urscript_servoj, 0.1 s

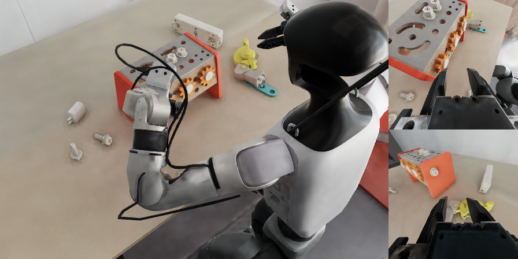R joints -55 -76 62 32 80 -3 52, 375 -208 129, 56 72 -40, 76 -64 -8, 38. L joints -46 65 -4 -24 -39 77 -56, 288 138 151, 37 -62 -69, -84 -55 4, 37. Camera -220 415 780, 52 -35 -78, -55 -83 0
servoj([-0.9656, -1.3210, 1.0793, 0.5516, 1.4008, -0.0553, 0.9109]) # right
rq_move(136) # right
servoj([-0.8009, 1.1351, -0.0669, -0.4180, -0.6796, 1.3421, -0.9855]) # left
rq_move(137) # left

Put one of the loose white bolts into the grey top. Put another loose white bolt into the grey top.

rq_move(133) # right
servoj([-0.6610, 1.1968, 0.0219, -0.5129, -0.6953, 1.3324, -1.0031]) # left
rq_move(133) # left
